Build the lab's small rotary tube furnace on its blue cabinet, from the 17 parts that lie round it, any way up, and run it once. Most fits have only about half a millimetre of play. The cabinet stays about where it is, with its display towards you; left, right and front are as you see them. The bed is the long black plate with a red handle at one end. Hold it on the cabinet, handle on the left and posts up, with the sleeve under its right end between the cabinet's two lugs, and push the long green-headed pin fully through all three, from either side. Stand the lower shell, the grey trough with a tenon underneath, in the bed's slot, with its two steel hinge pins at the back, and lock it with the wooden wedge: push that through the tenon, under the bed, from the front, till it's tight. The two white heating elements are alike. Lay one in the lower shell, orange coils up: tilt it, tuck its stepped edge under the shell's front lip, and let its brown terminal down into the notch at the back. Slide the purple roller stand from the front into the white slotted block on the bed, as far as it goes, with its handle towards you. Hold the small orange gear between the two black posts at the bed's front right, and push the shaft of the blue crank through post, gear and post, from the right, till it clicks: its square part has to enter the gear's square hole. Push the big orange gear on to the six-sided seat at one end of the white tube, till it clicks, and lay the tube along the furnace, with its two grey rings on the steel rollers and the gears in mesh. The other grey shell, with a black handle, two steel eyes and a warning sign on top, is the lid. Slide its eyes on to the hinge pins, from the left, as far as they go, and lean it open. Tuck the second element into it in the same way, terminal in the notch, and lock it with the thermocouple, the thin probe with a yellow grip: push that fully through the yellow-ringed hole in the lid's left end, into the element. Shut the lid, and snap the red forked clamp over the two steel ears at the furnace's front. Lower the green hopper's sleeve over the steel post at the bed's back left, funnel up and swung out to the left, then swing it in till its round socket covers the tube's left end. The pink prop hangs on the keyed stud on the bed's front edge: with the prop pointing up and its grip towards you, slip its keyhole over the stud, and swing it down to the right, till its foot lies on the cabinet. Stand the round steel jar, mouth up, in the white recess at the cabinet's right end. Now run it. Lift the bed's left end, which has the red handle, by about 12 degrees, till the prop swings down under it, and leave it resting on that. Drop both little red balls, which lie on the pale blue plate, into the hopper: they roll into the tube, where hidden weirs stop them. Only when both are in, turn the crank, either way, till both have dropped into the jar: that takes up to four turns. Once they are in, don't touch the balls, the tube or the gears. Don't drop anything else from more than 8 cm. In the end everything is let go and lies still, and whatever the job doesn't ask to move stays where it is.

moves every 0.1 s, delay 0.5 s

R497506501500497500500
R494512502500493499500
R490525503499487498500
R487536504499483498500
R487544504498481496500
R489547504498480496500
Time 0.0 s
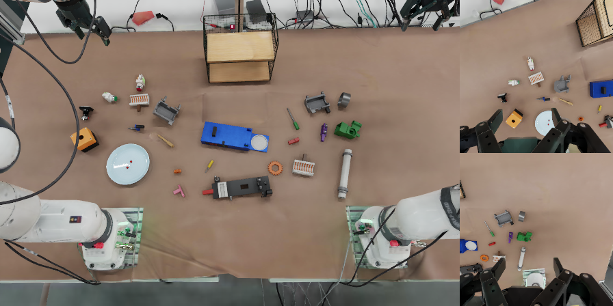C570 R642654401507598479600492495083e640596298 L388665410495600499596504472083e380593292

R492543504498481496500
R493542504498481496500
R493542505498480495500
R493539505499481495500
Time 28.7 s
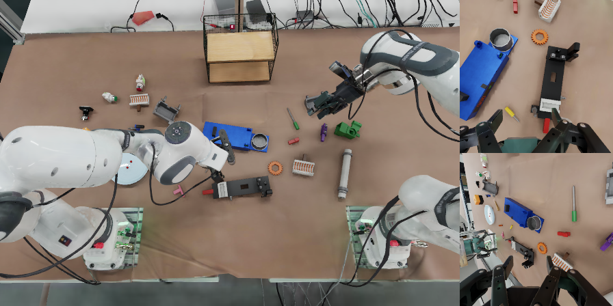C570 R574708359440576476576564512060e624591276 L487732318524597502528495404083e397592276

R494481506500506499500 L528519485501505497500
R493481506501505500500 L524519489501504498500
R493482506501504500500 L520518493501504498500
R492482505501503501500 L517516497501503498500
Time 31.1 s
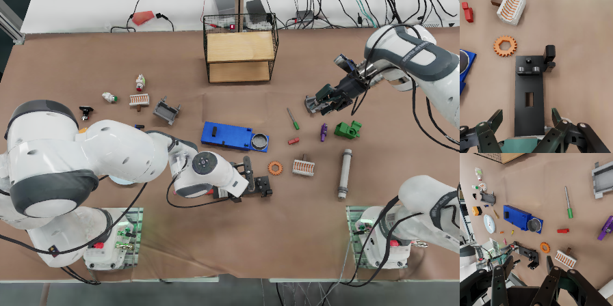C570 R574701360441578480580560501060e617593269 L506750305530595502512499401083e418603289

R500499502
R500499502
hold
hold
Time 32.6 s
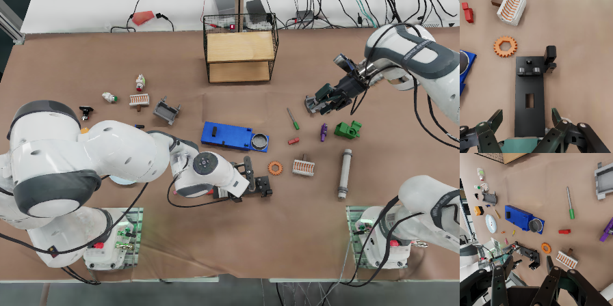C570 R573701361440577480579561501060e618592270 L507751305530595503512499401083e419604289

L505512501
L505512500
L506512500
L506512500
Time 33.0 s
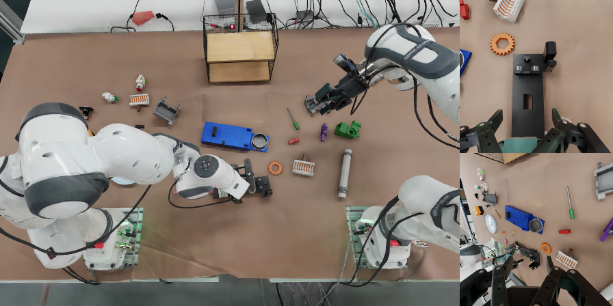C570 R573701361440577480579561501060e618592270 L507754305530595503512500401083e422606289

L505511500
L504510501
L504508501
L503507501
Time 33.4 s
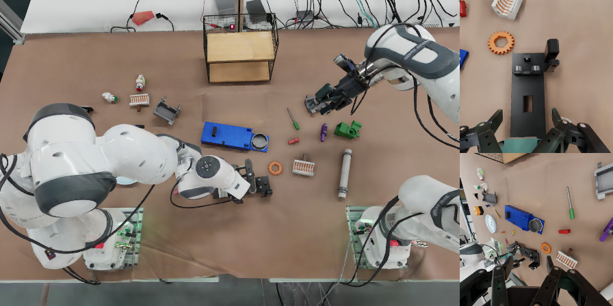C570 R574701361440577480579561501060e618592270 L508757305530595503512500401083e424608289

L503506500
L502505500
L502504500
L502503500
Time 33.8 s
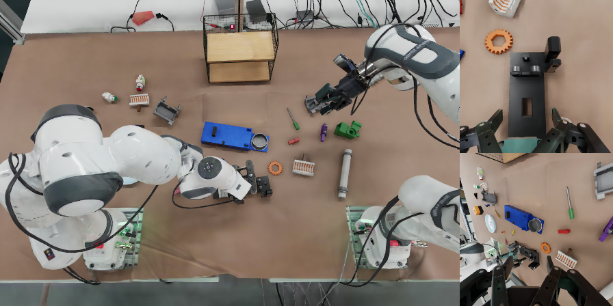C570 R574701361440578480579561501060e618592270 L509760305530595503512500401083e426610290

L502502500500500500460
L501502500500500500460
L501502500500500500460
L501502500500500500460
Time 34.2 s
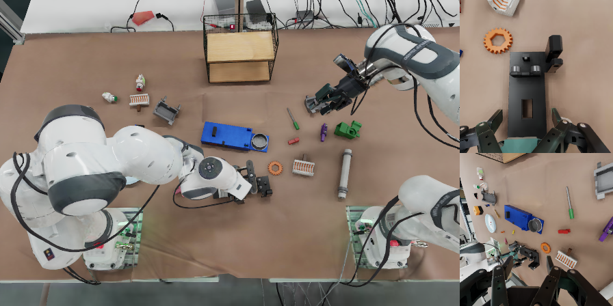C570 R574701361440578480579561501060e618592270 L509761305530595503512500401083e427611290

L500502500500500500460
L500502500500500500460
L500502500500500500460
L500502500
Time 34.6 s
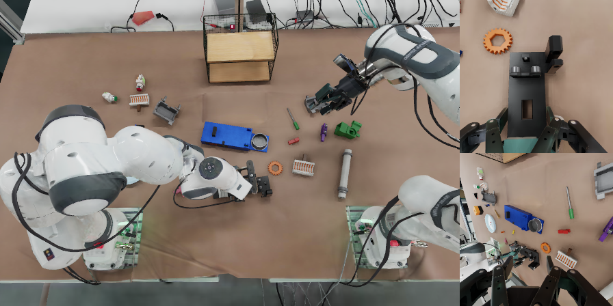C570 R574701361440578480579561501060e618592270 L510761305530595503512500401066e427611290

L500502500
L500502500
L500502500
L500502500
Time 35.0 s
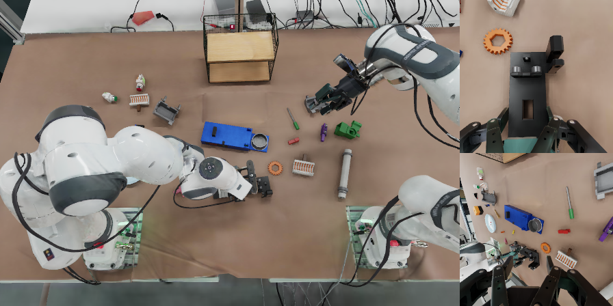C570 R574701361440578480579561501060e618592270 L510761305530595503512500401065e427610290

L500502500
L500502500
L500502500
L500502500
L500502500
L500502500
L500502500
L500502500
L500502500
L500502500
L500502500
L500502500
L500492500
L500482500
L499467506500502501490
L497453511500504501490
L493447524500506502490
L487445537501508502490
L482450545502509502490
L480457547502509502490
L480463544502508503490
L483467541501508503490
L485468539500508502490
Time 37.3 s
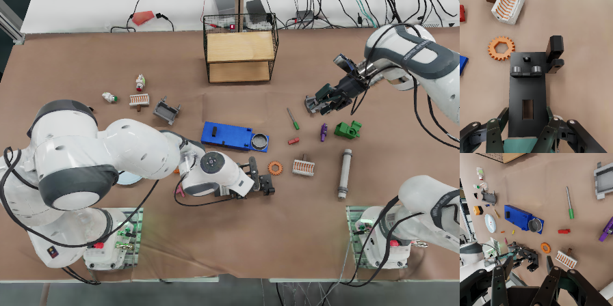C570 R574701361440578480579561501060e618592270 L511755308530595501510498400065e423608293

L486468539500509502490
L486468539500509502490
L485470540500508502490
L486471539500508502490
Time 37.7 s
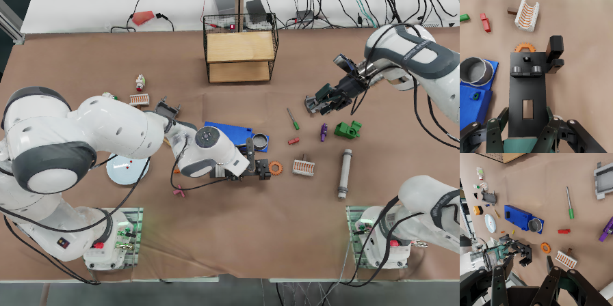C570 R574701361440578480579561501060e618592270 L507746323529596500503500400065e413605299

L487472538500508502490
L488476538499509501490
L490480536498509501490
L493484532498509500490
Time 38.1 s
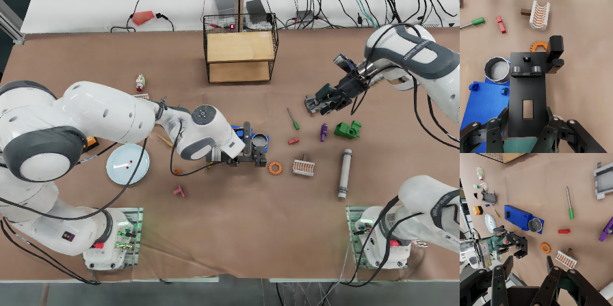C570 R574701361440578480579561501060e618592270 L504742337528596499496500400065e407604303

L497487523497507500490
L500494515497507500490
L501499509497507500490
L501501506498506500490
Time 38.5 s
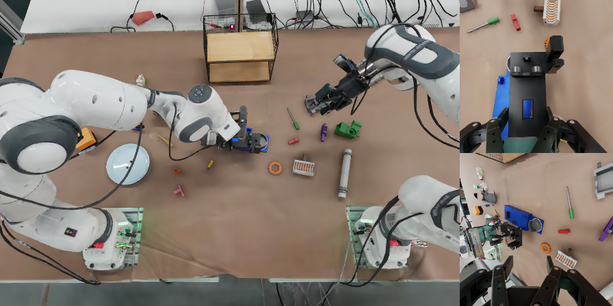C570 R574701361440578480579561501060e618592270 L499738352526597499491502400065e404604306

L499501505499506500490
L498497505499505500490
L499495503500505500490
L499494502501505500490
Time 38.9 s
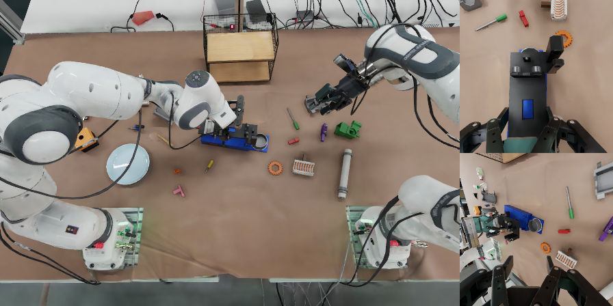C570 R574701361440578480579561501060e618592270 L497738361525597497486501401065e402606311

L500495501501505500490
L500496501501504500490
L501495501501504500490
L501492501501504500490
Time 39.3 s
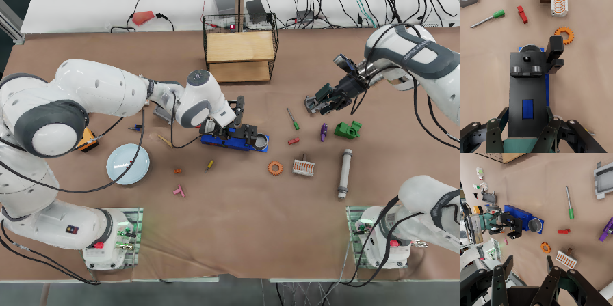C570 R574701361440578480579561501060e618592270 L497742362525597495484499401065e403609314

L502489501502504500490
L502487501502504500490
L502487501502503499490
L502487501501503499490
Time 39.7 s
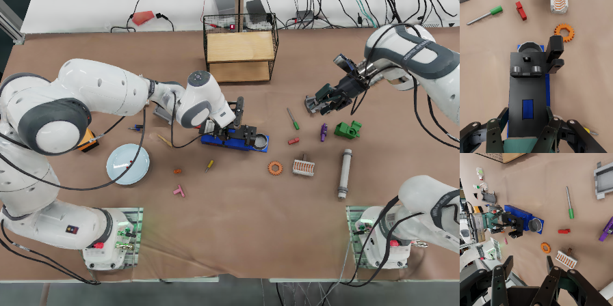C570 R574701361440578480579561501060e618592270 L497744362524597494483498401065e403610316

L501488500
L500489499
L499491497
L497493496
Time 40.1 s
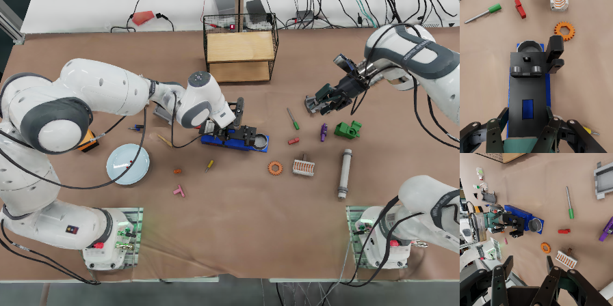C570 R574701361440578480579561501060e618592270 L497745362524597494483498402065e403611316

L496495495
L495498496
L495500497
L496502497
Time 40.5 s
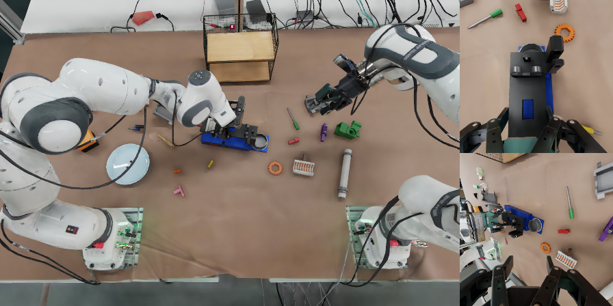C570 R574701361440578480579561501060e618592270 L498743364525597495480500402065e403611316

L497502497
L499501497
L500500499
hold
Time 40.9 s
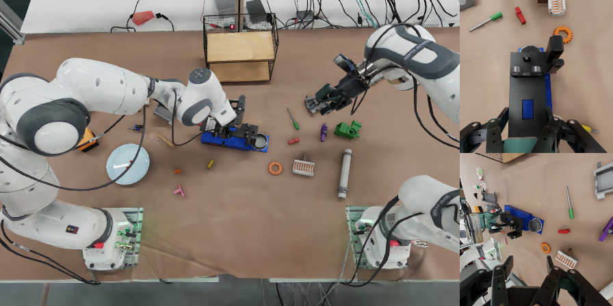C570 R574701361440578480579561501060e618592270 L498741363525597494480500402065e403610315

hold
hold
hold
hold
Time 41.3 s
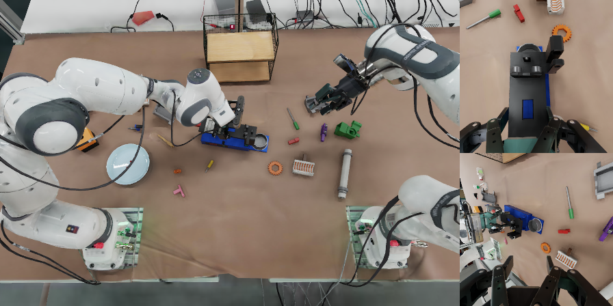C570 R574701361440578480579561501060e618592270 L497742362524597493480498402065e402610315

hold
L501503500
L501506500501499500490
L501508499
L502510499
L502511500
L503512502
L503513503
L504514503
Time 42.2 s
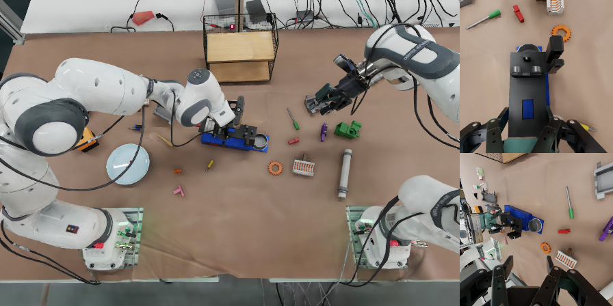C570 R574701361440578480579561501060e618592270 L497742362525597494480499402065e402610315

L505515503
L506516503
L506516503
L506514503
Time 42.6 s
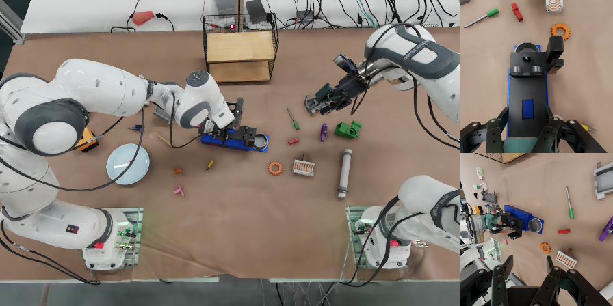C570 R574701361440578480579561501060e618592270 L496743361525597494480499402065e402610315

L506513504
L506512504
L506513504
L505513504
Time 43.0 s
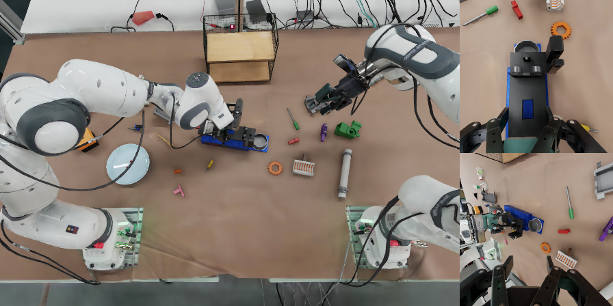C570 R574701361440578480579561501060e618592270 L496745361525597494480499402065e403610315

L505514504
L505515503
L505515503
L505516503
L505517503
L505518503
L505519503
L504520503
L504521503
L504522503
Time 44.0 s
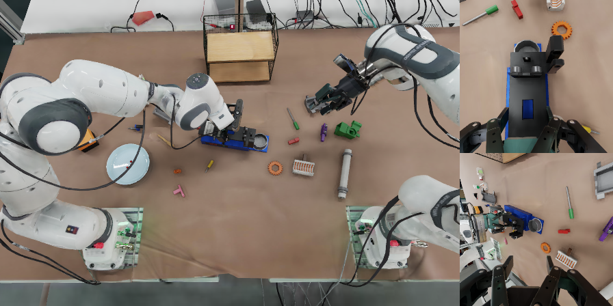C570 R574701361440578480579561501060e618592270 L496745361525597494481499402065e403611316

L504522503
L504521502
L505519502
L505518502
L505518502
L505518502
L505516502
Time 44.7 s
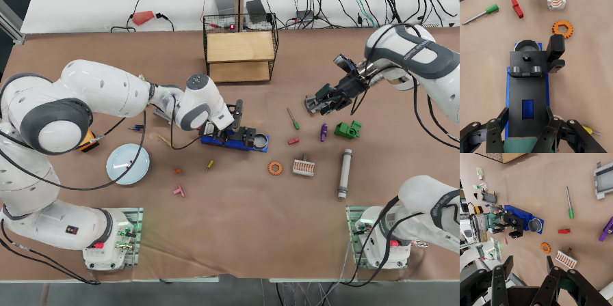C570 R574701361440578480579561501060e618592270 L496746361525597494481499402065e404611316

L505515502
L505515502
L505515502
L505515502
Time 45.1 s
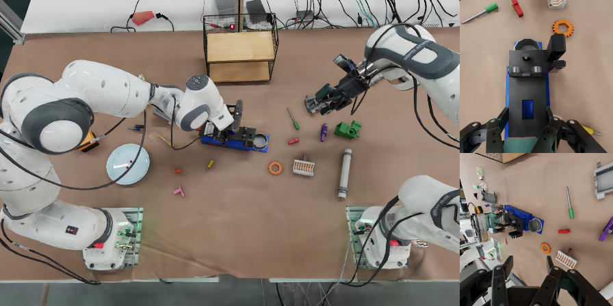C570 R574701361440578480579561501060e618592270 L496747362525597495481500402065e404611316

L505515502
L505515502
L505515502
L505515502
L505515502
L505515502
L505512502500499502490
L505510502500499503490
L505507501500499504490
L504505501500499505490
L503502500500500505490
L503498500500500505490
L503495500500500505490
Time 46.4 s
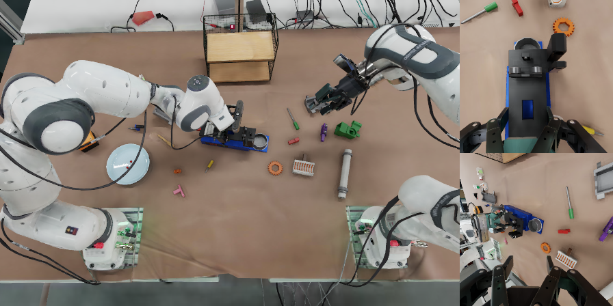C570 R574701361440578480579561501060e618592270 L496747362525597496480501402065e404611316

L502493500500500505490
L501490500500500506490
L501488500500500506490
L501487500501500506490
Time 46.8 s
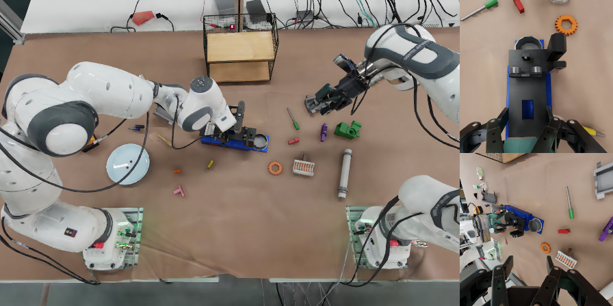C570 R574701361440578480579561501060e618592270 L497748362522598497481501402065e406612315

L500486500501500505490
L499487500501500505490
L498488501501499504490
L497489501501499504490
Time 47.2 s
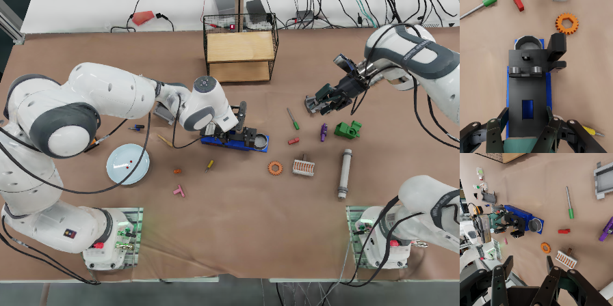C570 R574701361440578480579561501060e618592270 L497748362519598497481501402065e407612315

L497489501501499503490
L497489501501500503490
L496489501501500503490
L497490501
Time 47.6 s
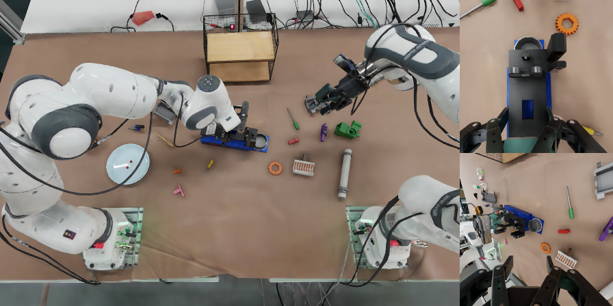C570 R574701361440578480579561501060e618592270 L498747362517598498481501402065e408612314

L498492501
L499496501
hold
L499502502
